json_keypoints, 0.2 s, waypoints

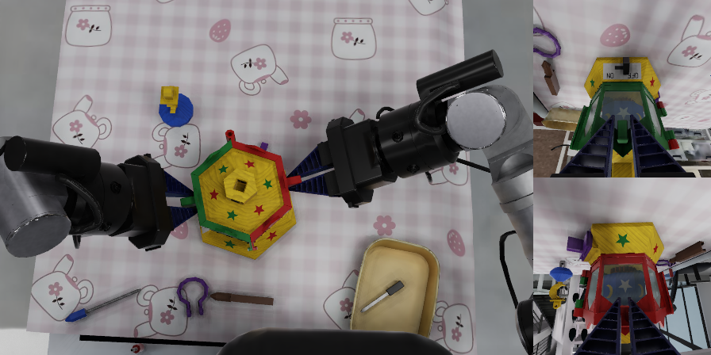R 340 -17 113, -17 75 -64, -97 -22 0, 11. L 307 128 113, 11 -50 -86, 97 23 -1, 22. Camera 162 15 968, 21 1 -98, 3 -100 0
{"right": {"points": [360.7, -106.9, 189.9, 355.2, -13.7, 113.0, 325.0, -20.6, 113.0]}, "left": {"points": [293.6, 188.0, 215.6, 327.2, 132.5, 112.6, 286.8, 123.1, 112.8]}}

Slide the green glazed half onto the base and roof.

{"right": {"points": [360.1, -106.3, 189.0, 349.1, -14.5, 112.0, 329.6, -18.9, 112.0]}, "left": {"points": [289.2, 205.0, 246.8, 323.5, 150.2, 143.5, 282.7, 140.5, 143.6]}}
